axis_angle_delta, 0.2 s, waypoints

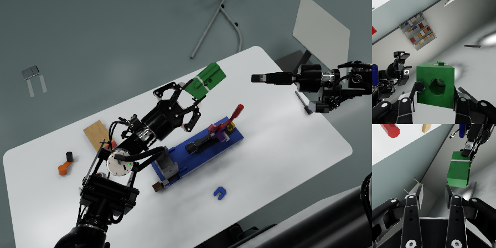R 429 -203 276, 58 79 -20, -40 49 78, 40. L 456 -25 302, 29 -95 11, 80 31 52, 49. Camera 136 167 847, 40 -20 -89, -45 -89 0

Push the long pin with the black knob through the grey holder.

right position: -0.2 -2.8 -1.7; rotation: -0.86 0.50 -0.07 7.1; gripper: 4.0
left position: -0.5 0.8 -0.4; rotation: 0.86 -0.36 -0.36 7.0; gripper: 0.7
